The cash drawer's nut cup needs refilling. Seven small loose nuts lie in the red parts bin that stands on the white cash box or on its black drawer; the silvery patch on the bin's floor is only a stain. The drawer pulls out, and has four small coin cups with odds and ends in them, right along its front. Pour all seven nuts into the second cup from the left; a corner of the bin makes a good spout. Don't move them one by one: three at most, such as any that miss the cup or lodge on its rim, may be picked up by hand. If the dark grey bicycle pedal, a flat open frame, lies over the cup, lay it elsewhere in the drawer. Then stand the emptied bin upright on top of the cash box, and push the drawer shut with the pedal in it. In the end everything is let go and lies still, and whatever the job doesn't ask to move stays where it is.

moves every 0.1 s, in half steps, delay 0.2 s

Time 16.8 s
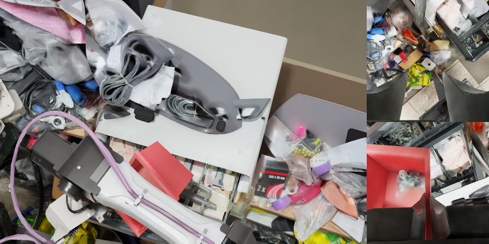C565 R469714325501599516428490569003 L420707343563567539553500415055

R474474541517442483498
R480474539517448481498
R487474534515456484498
R496472529515464484498
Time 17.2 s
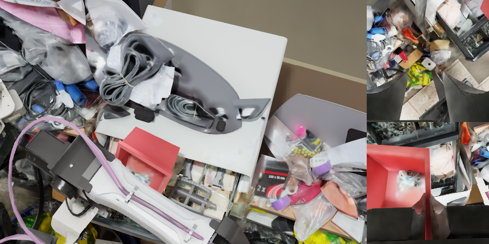C565 R465717329504598518411495545003 L420707343563567539553500415055

R498464524516474490498
R498460524518484496498
R497456522516490498498
R499458522517494500498
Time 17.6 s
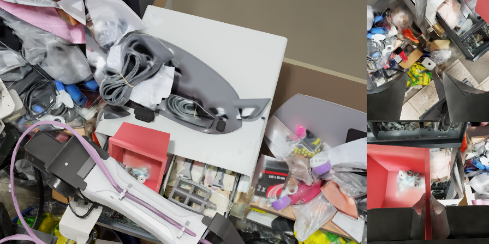C565 R464719330508598518405502530003 L420707343563567539553500415055

R499458522517496500498
R501460521517498500498
R500464517515498501498
R502476512511498500498
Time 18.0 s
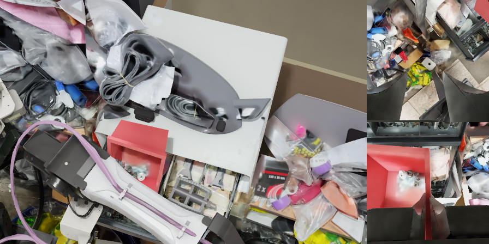C565 R463717331508598520404502528003 L420707343563567539553500415055

R502484506506498500498
R501488502
R499490498
R499492498
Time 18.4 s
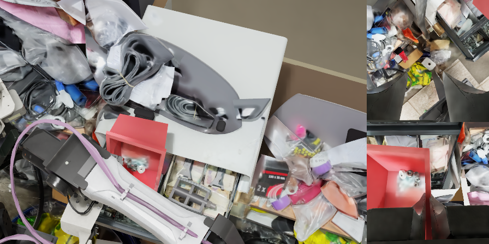C565 R464715333508596525404501527003 L420707343563567539553500415055

R499492496
R499492498
R499492498
R501492497
R499492498
R486504507505506507498
R471516515509510512498
R472524517518514508498
R484532508523518498498
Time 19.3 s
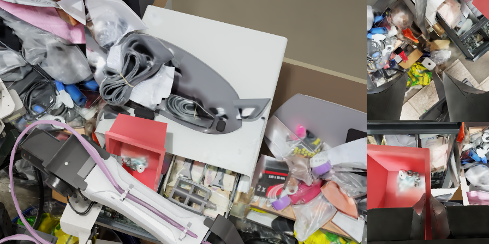C565 R462714334506596527404499527003 L420707343563567539553500415055

R501534497523518487498
R508524497525518487498
R511518500528518488498
R514516503529516487498
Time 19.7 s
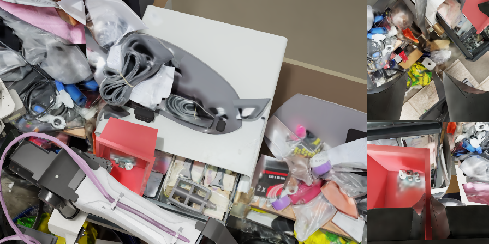C565 R457717334505593537405493531003 L420707343563567539553500415055

R511512502533516490498
R509506501534514494498
R514494497534510500498
R519484495536508504498
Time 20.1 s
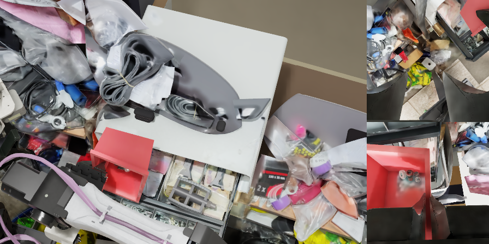C565 R456720333511587549407492535003 L420707343563567539553500415055

R530474494536508504498
R533472492536508500498
R535480490535508498498
R532486488535508496498
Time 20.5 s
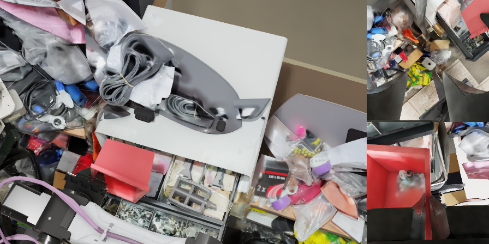C565 R456718331507578562408481535003 L420707343563567539553500415055

R531490487534508494498
R529488487536508493498
R525486487536506493498
R523486487535504492498
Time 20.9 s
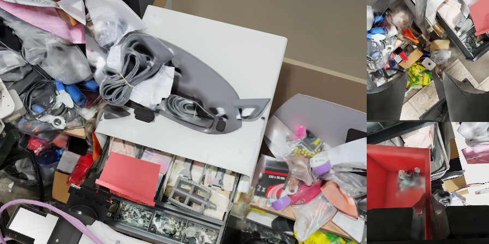C565 R458716328507569572409474533003 L420707343563567539553500415055

R522484486537502491498
R522484486537502491498
R522486484536500489498
R521486482536500489498
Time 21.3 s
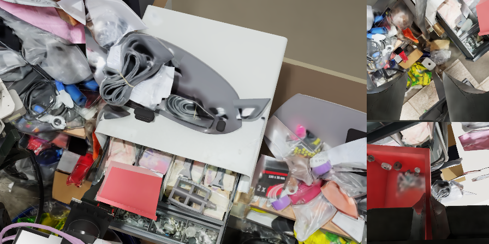C565 R459715324506557582409469528003 L420707343563567539553500415055

R521490482535500485498
R518492481536502483498
R515494482536500481498
R511494483536500481498
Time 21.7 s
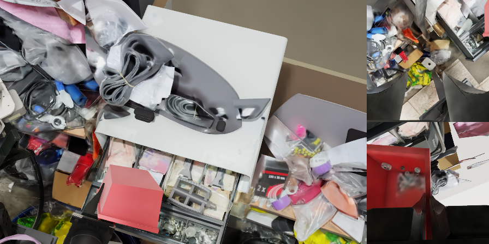C565 R459714320504545589409466522003 L420707343563567539553500415055

R508500482535498479498
R508504482534498477498
R512506487527498475498
R518510491520500472498
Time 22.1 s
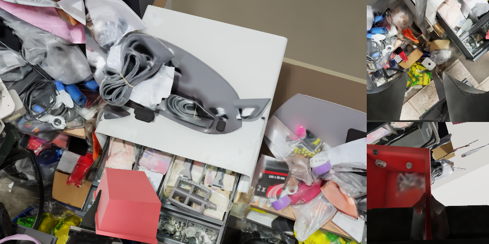C565 R458713317502532595409462515003 L420707343563567539553500415055

R521514494515502471498
R521516493515500476498
R518520491513500478498
R520520491512500474498
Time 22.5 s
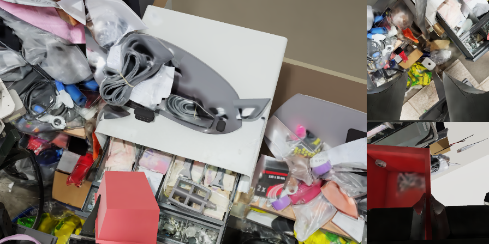C565 R458714315501525597407465510003 L420707343563567539553500415055

R519512493511500477498
R518510496508502482498
R516506498507502483498
R516504498508504487498
